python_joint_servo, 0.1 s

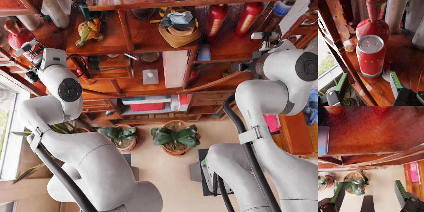R joints -4 -64 -7 -160 -3 127 -6, 353 -366 410, 51 -1 -86, 0 -100 1, 91. L joints 46 -59 -33 -168 5 171 -36, 422 464 429, 63 62 -47, 70 -71 0, 79. Camera -38 1 1122, 32 -1 -95, -6 -100 -1
right.servo_j([-0.066, -1.110, -0.121, -2.790, -0.045, 2.219, -0.106])
right.gripper.move(0.091)
left.servo_j([0.800, -1.034, -0.584, -2.936, 0.088, 2.982, -0.622])
left.gripper.move(0.079)

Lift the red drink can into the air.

left.servo_j([0.811, -1.022, -0.590, -2.924, 0.097, 2.988, -0.639])
left.gripper.move(0.080)
